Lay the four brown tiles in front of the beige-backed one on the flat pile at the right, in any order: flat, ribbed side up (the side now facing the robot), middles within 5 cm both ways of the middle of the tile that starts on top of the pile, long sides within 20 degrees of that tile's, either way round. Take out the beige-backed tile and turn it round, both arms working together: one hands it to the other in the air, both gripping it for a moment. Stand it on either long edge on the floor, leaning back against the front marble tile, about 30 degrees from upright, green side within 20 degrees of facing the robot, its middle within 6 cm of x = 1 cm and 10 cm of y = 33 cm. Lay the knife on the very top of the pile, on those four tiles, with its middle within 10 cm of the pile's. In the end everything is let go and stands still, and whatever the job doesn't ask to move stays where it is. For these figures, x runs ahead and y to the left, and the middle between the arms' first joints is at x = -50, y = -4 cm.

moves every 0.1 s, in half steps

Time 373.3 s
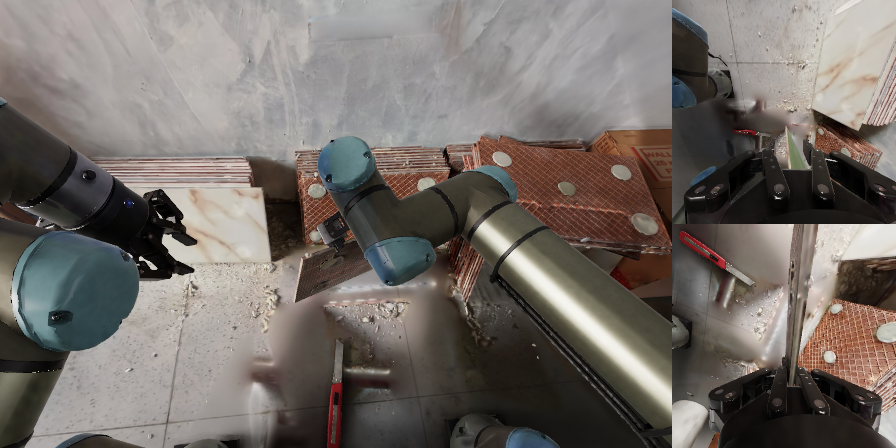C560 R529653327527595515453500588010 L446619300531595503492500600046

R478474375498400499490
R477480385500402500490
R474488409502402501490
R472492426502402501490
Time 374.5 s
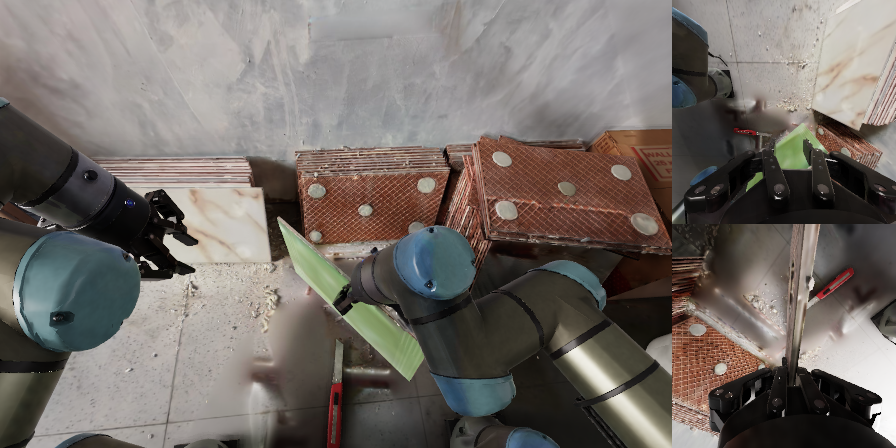C560 R512649299476595519435499424010 L447620301531595503492500600046

R459496525502402501490 L566516505
R461500526502402501490 L592520506
R465498525501414503490 L619526508
R470500523500426500490 L626528510
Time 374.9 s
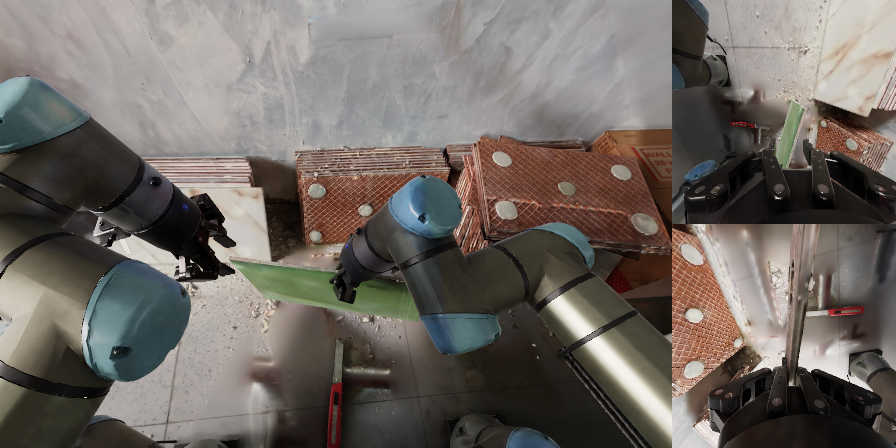C560 R506649302470595505483500401010 L461623301531595503492500600046

R479498516500450500490 L630532512
R485498512500466500490 L630532512
R492498504499484502490 L608548508500500500495
R496498505500494500490 L589562507500500500495
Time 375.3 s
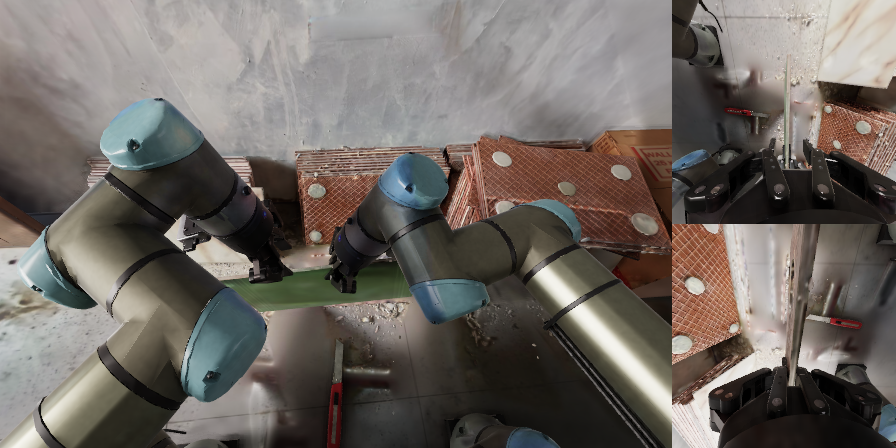C560 R503649305469595497508499400010 L486630304531595503492500600043

L554576503500500500492
L539576504
L523570502500500500492
L520560503500500500495
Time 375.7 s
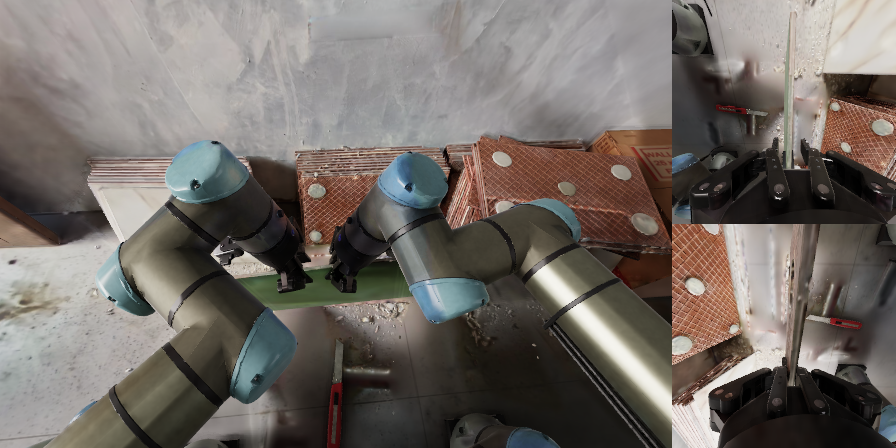C560 R503649305470595497508499400010 L493643304531595503492500600036

L515546501500500500492
L513536500
L506520500500500500466
L502510501500500500470
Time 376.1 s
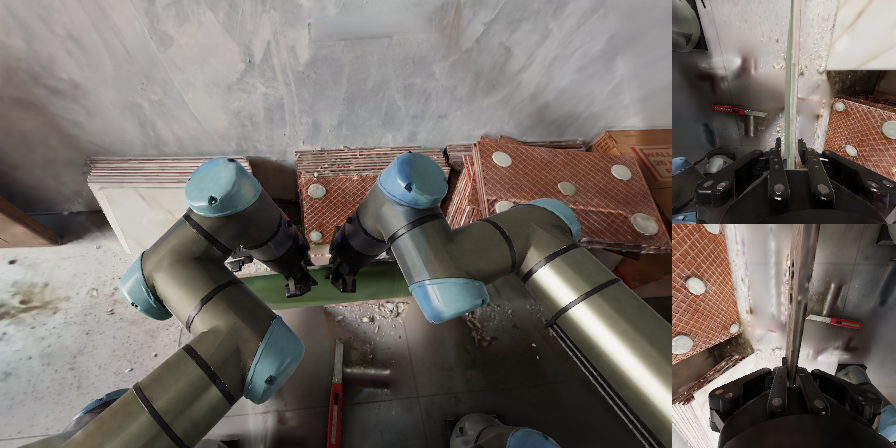C560 R503649305470595497508500400010 L495649304531595503492500600022

L500502500500500500470
L500502500500500500484
L500500500500500500490
L500500500500500500490
L500500500500500500490
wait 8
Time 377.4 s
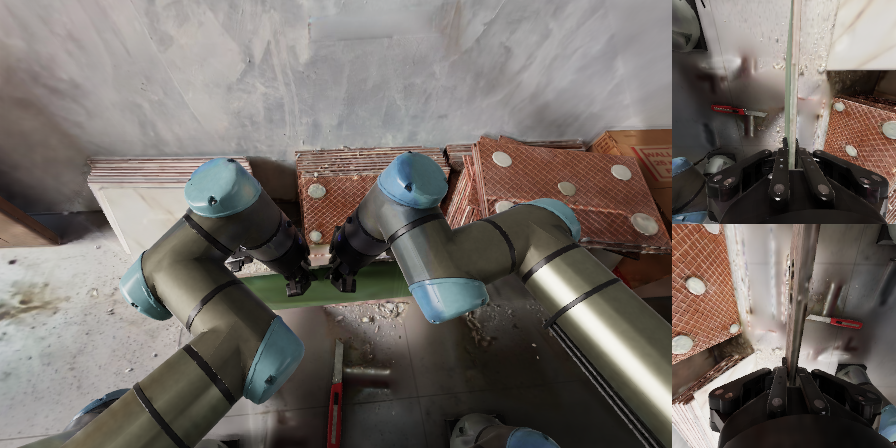C560 R503649305470595497508500400010 L495649304531595503492500600009

R498500499500500500516
R498500499500500500516
R500500500500500500516
R503504499500500500509
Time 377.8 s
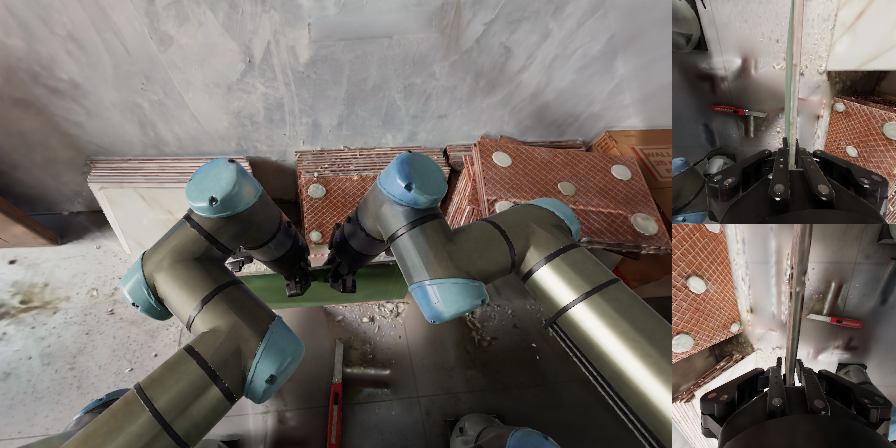C560 R502648305469595498508500400026 L495649304531595502492500600009

R503504499
hold
hold
hold
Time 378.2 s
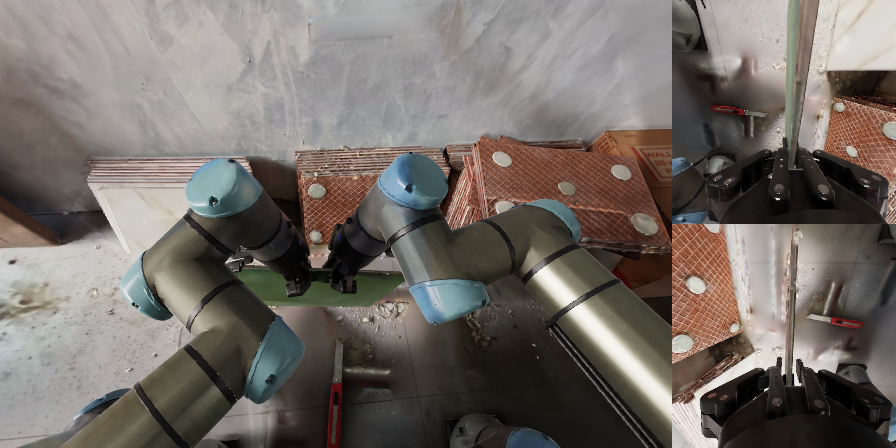C560 R503648305469595498508500400026 L495649304531595502492500600009

hold
hold
hold
R504490500
R506480500
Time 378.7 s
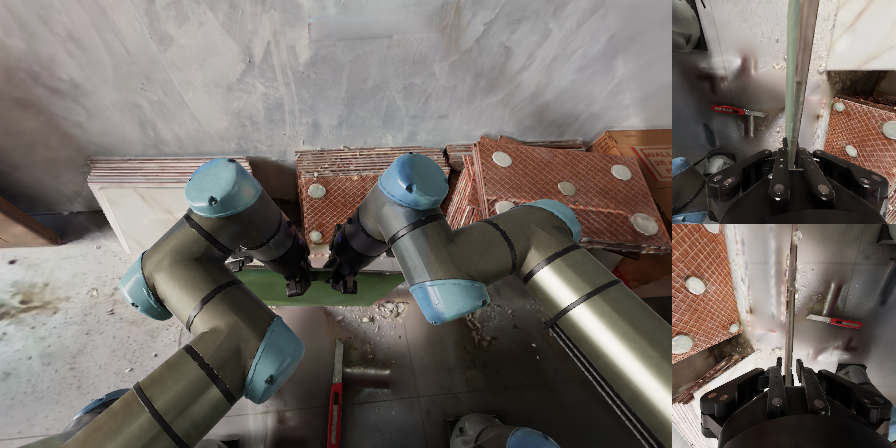C560 R503648305469595497508500400026 L495649304531595503492500600009

R514454503500500500508
R518438502500500500508
R523422500500498500514 L487500500
R525420496500498500507 L475500499
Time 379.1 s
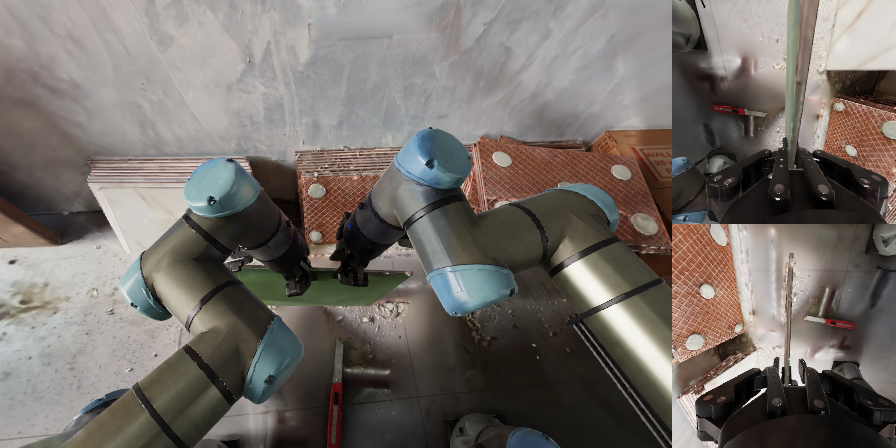C560 R506639305470595497508499400034 L495649304531595503492500600009

R520436475503490499510 L440502495
R513456454505482498505 L418504491
R506478421506468496507 L383504493
R503488401507462494500 L367504498497500501490
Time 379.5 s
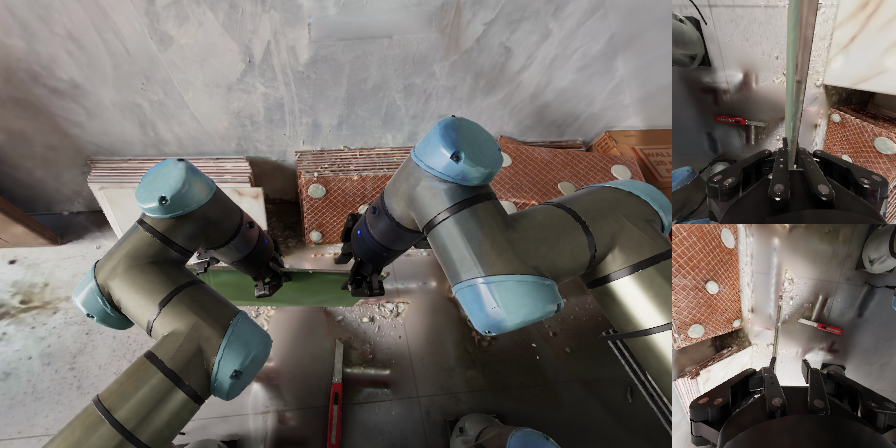C560 R509630295472596495521502402045 L478649304531595503492499600009

R501494383507456492506 L353508512496500500490
R500494379509454493500 L355510523494500500490
R501496377509452493507 L360510544492502499490
R501498377509452493500 L363514554489502500490
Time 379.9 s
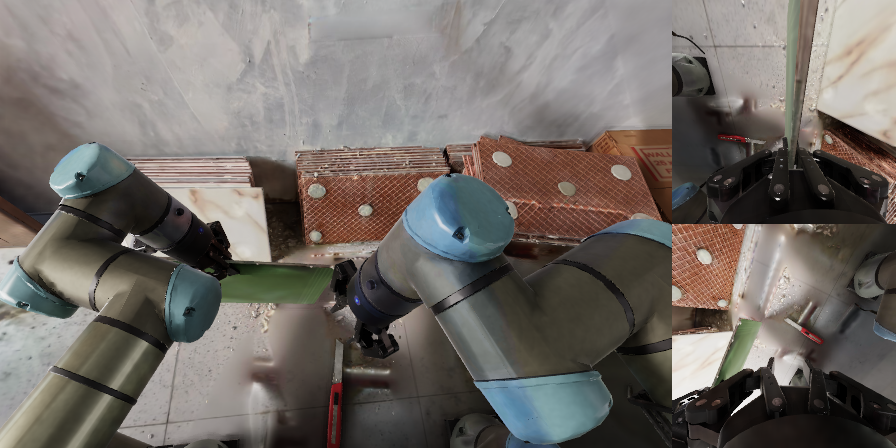C560 R509629274478597493549505413052 L453650309531595499493503600009

R501518383508450490507 L369514567487504500490
R501534387508446490500 L371516572487502500490
R502568409510446491500 L374516575487504500490
R500586425509448493500 L372518574487504500490
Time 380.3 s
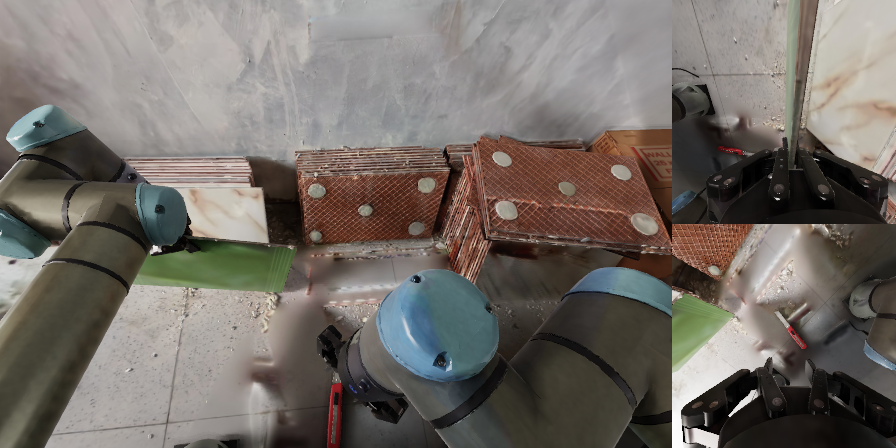C560 R509637255486599493574506434056 L429652322532595492495510599009

R500608453509456493500 L381518569487504500490
R500614466507460492500 L387516563487502500490
R501620481507462492500 L417520546491500497490
R501620481507462494500 L436526534494500493490
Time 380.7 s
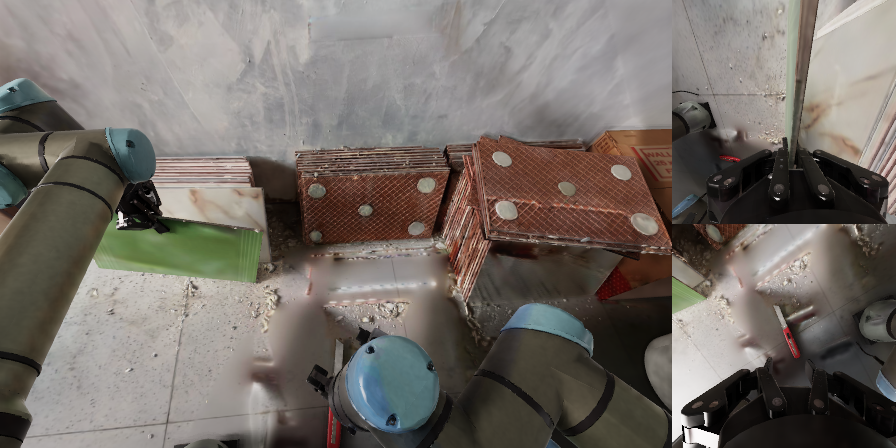C560 R509654249492599494588505452056 L412654332532594486496516599009

R500620483507462494500 L471540515497498486490
R500622483507464494500 L486546508498498482490
R500622483507464494500 L501544498497498484490
R500500500500500500500 L500500500500500500490
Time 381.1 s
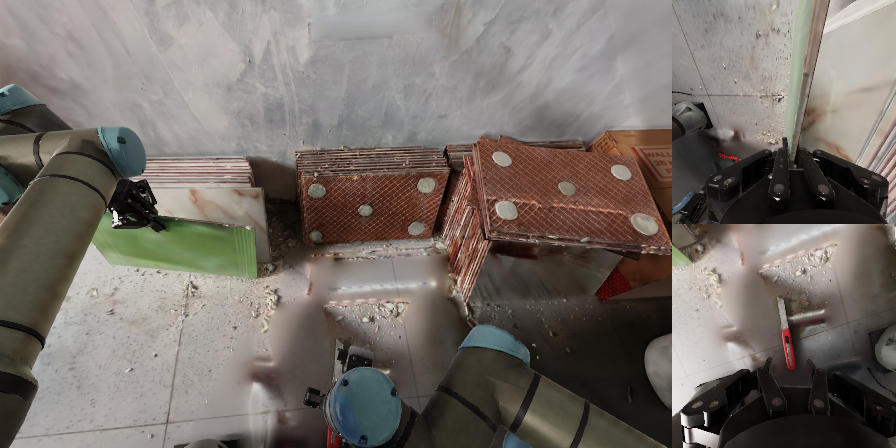C560 R510678246497600497597503475056 L408659335539591486497516599009

R500500500500500500500 L500500500
R498480506 L499464504502500507490
R500538494501490498500 L500476500
L501484498
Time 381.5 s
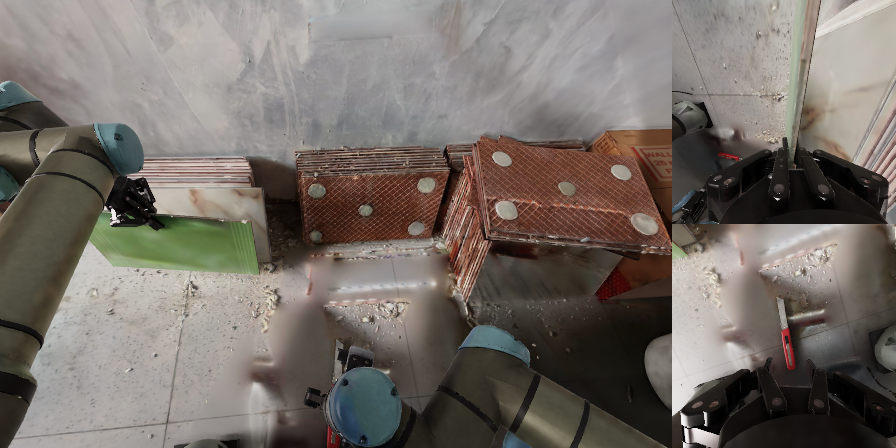C560 R510677246496600497596503474056 L408656336537592487496515599009

L501492496
L501500496
L501502496
L501502496
L500502496
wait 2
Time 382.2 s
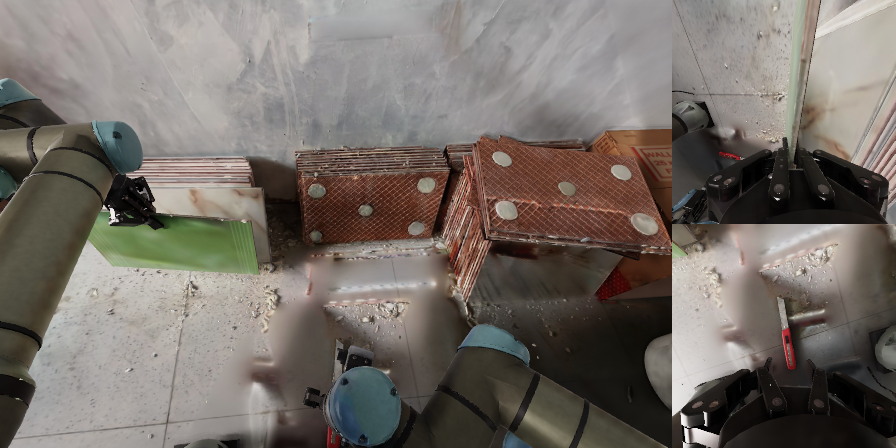C560 R509676246496600497597503474056 L408655335537592487496516599009

hold
R501516498501496498500 L501510498
R501532496503490499500 L501520496499500497490
R503554492503484497500 L502534494498500495490
R503560491503482497500 L504540495496500492490
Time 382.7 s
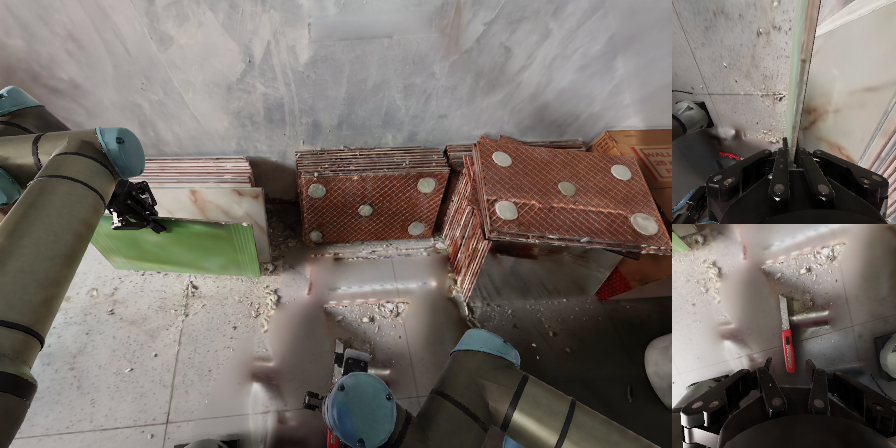C560 R509682246497600498598503480056 L408659334539591486497517599009

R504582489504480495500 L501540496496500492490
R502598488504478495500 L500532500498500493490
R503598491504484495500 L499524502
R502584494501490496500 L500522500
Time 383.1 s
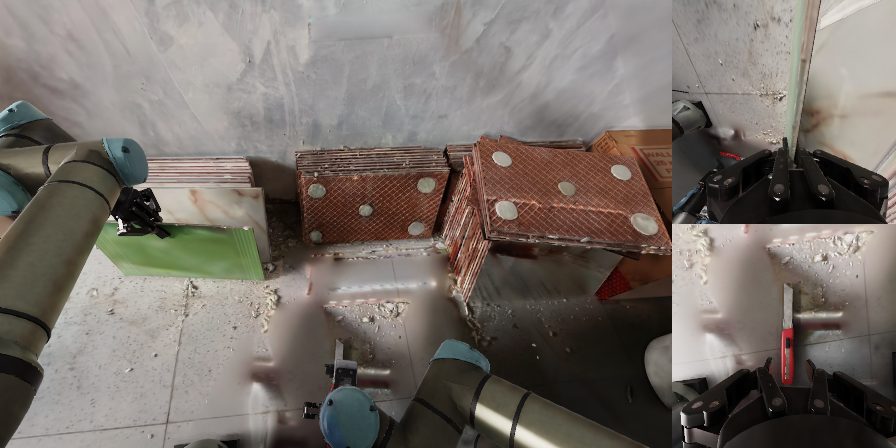C560 R509698244500600500600500491056 L408664334542590485497518598009

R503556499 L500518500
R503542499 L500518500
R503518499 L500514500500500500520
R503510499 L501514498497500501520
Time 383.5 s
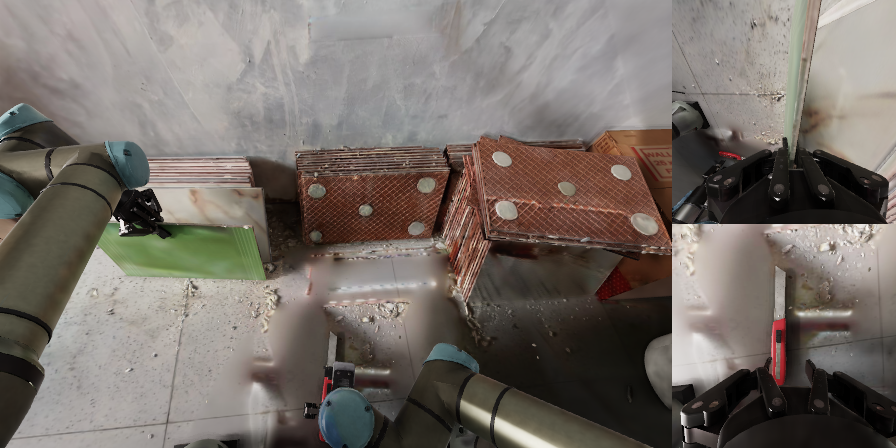C560 R509705244500600500600500493056 L408665335542590486497517599013

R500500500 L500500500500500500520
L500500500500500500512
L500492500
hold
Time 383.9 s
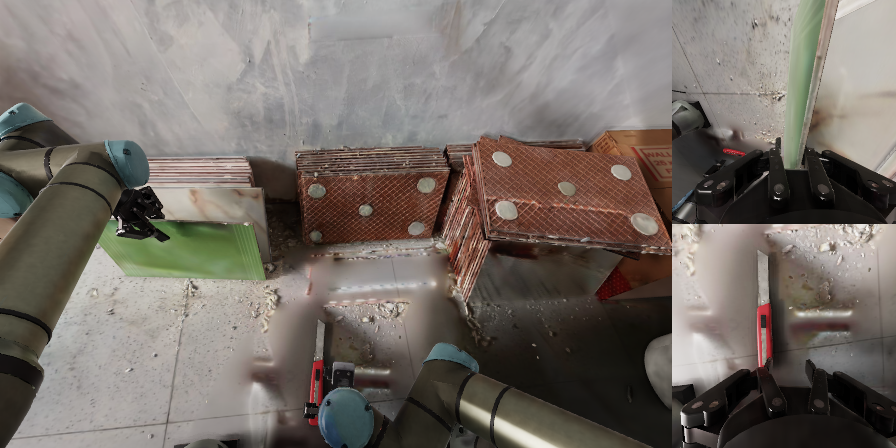C560 R509705244500600500600500493056 L408664335542590486497517599029

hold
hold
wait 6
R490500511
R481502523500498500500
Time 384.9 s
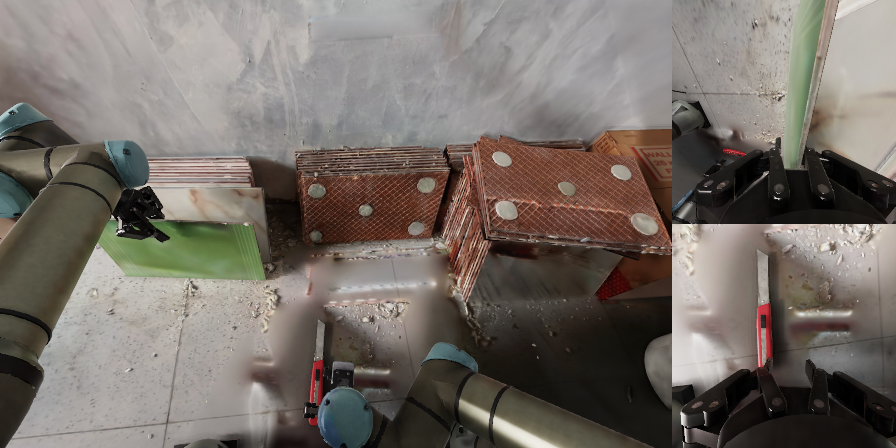C560 R509705245501600500600499493056 L408664335542590486497517599029

R459502549499494502500
R446502565499492502500
R445512563499492502500
R459522549
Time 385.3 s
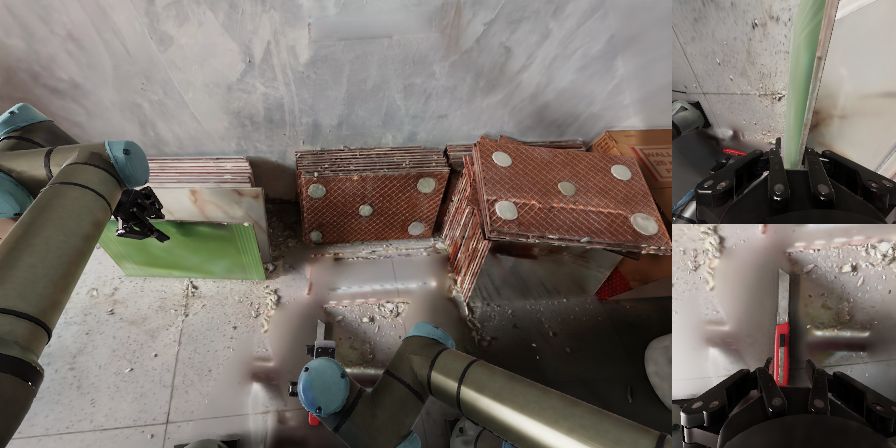C560 R500707255500600500600500497056 L408664335542590486497517599029

R478542524500498500494
R490552511500500500494
R499546502500500500489
R500532500500500500495
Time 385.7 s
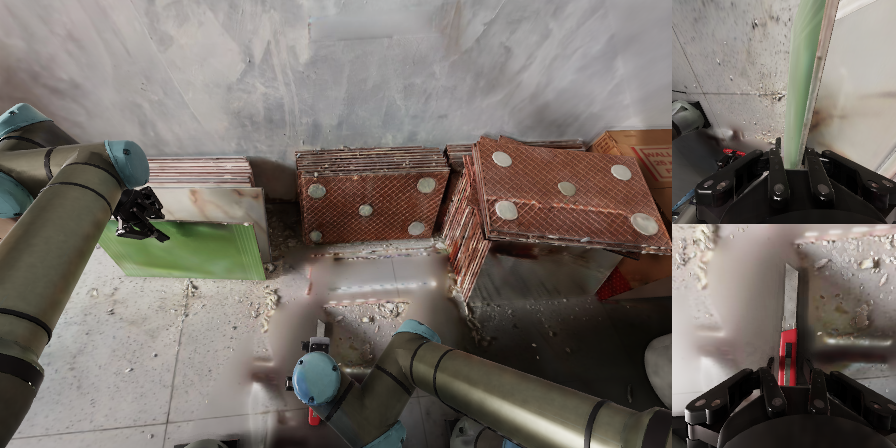C560 R498714257500600500600500497048 L408664335542590486497517599029

R500512500500500500460
R500506500500500500460
R500500500500500500460
R500500500500500500469
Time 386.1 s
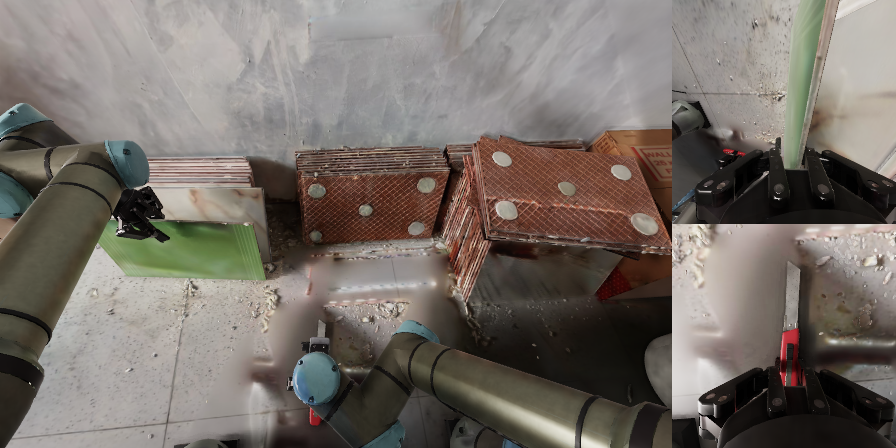C560 R498716257500600500600500497029 L408664335542590486497517599029

R500500500500500500471
R500500500500500500471
R500500500500500500471
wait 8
R502484501 L505502517504500506500
R503470503 L508502531508502512500
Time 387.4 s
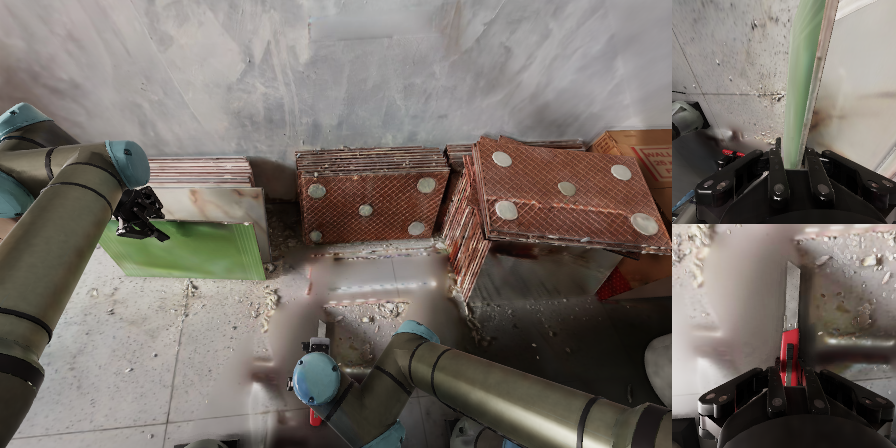C560 R499715257500600500600500497029 L408665336540591487497516599029

R506432507 L513504552517502517500
R509408510 L515504559521502518500
R520370516501504503490 L509504561525500513506
R528354521501508503490 L503504556523500506506
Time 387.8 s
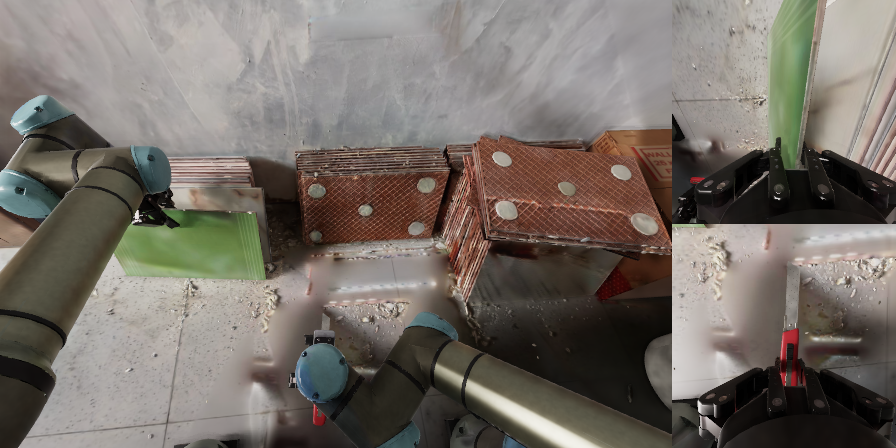C560 R502697258500600500600500496029 L410666346531595498497503600032

R548344533501518503490 L494496545521500501506
R560352539502526501490 L492490538516500502500
R579366551502538501490 L491484524510500502500
R590374557504544501490 L491480518506500500500
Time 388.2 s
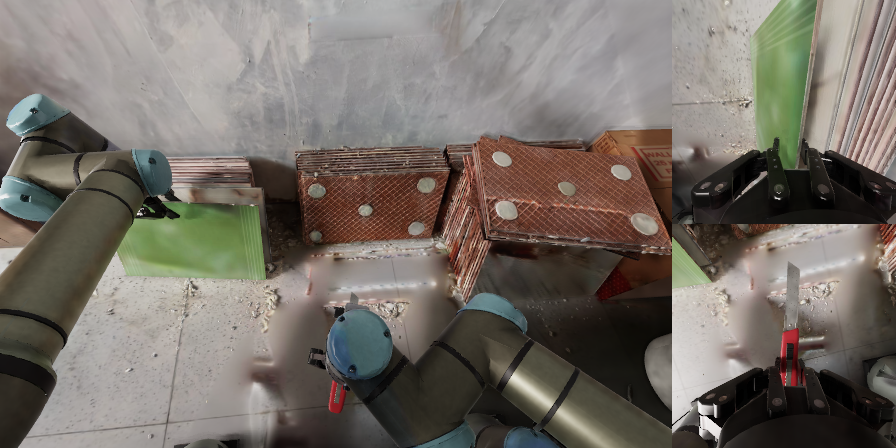C560 R513671265500600500598500478029 L409665352530595507497494600035

R599380560503550503490 L492466510
R601382561503550503490 L494454504504500500500
R601384561503552503490 L497432486503500499505
R600384563503552503490 L498416471503500499505
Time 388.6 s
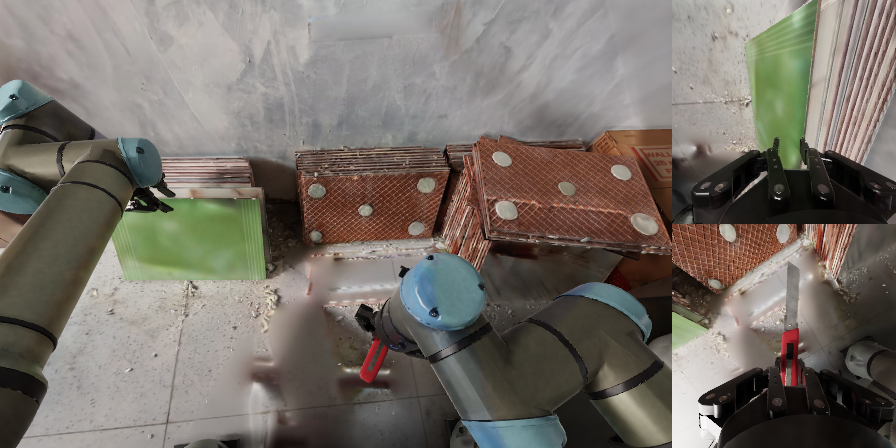C560 R529653275499600502588502453029 L408658352531595509497492600035

R604390566503552503490 L498412435500500500522
R608396570501550503490 L495420409502500501517
R615408576502548501490 L493430391502500501533
R617414582502548501490 L493436393502500501522
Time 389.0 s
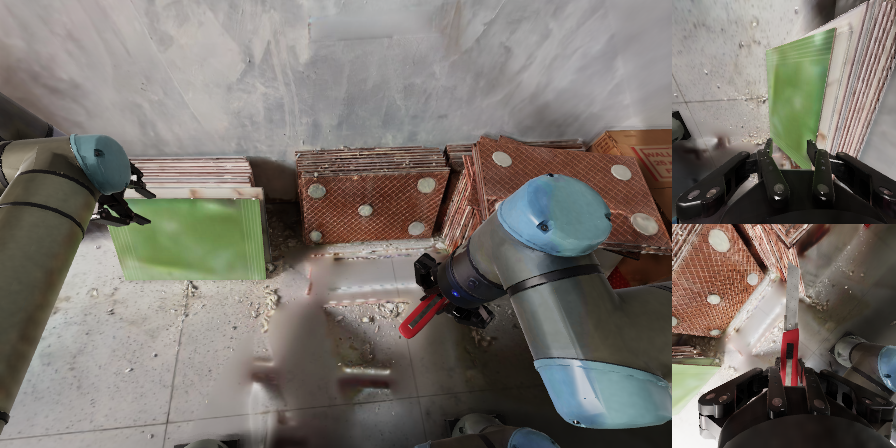C560 R551632289499600504566504425029 L407643336531595509497492600062

R621432589502546501490 L496452419500500500522
R623444594501544503490 L496464443500500500512
R625462600501540503490 L498484476500500500506
R624472603502538501490 L500492489
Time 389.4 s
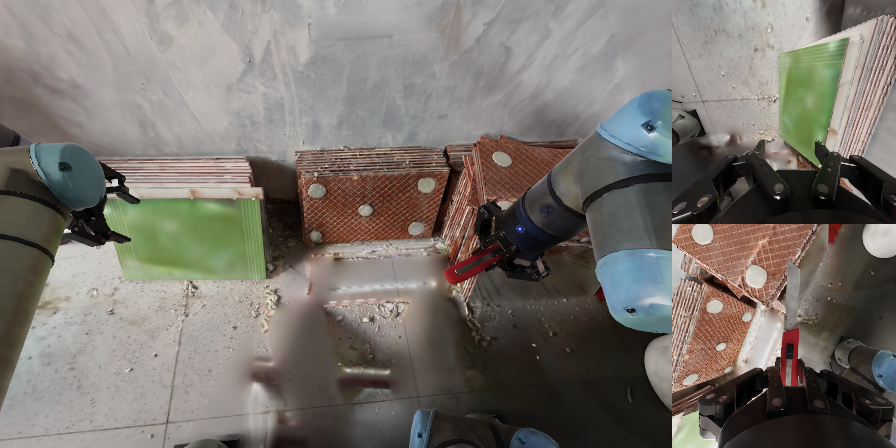C560 R571624304499600505546505411029 L406637326531595509497492600079

R624486608502534501490
R624494610502534501490
R626500610502532501490
R624502610502532501490
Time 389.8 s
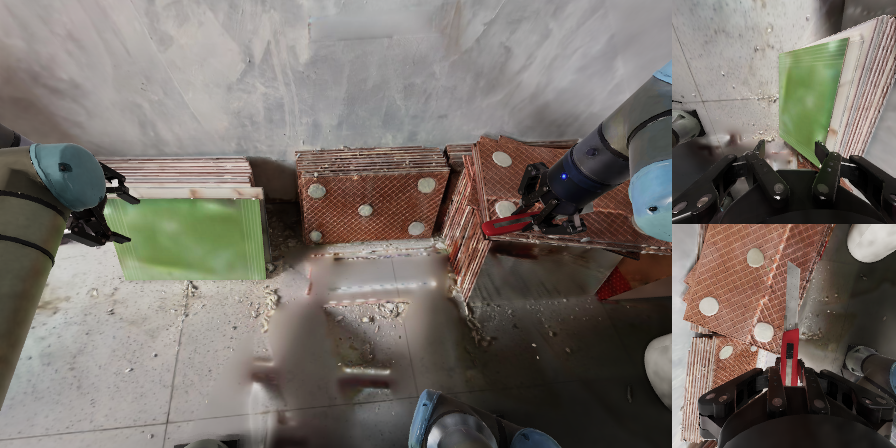C560 R596622326500600506523506403029 L406637326531595509497492600079

R624502610502530501490
R624502610501532503490
R620502608502530501490
R617502605502530501490
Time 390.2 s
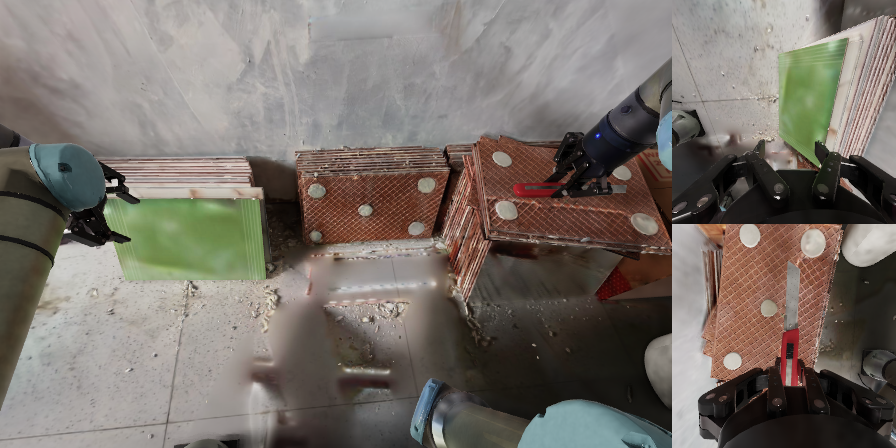C560 R618623345500600506504506400029 L406637326531595509497492600079

R597510585502524501490
R579518568502520501490
R543544535500512500490
R523564519500506500490
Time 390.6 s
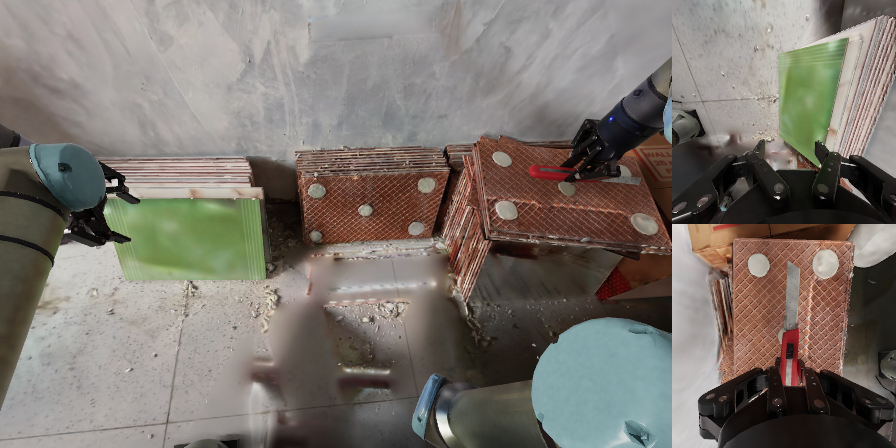C560 R630628356500600507493507400029 L406637326531595509497492600079

R506568502
R503554503
R501534503
R501526503
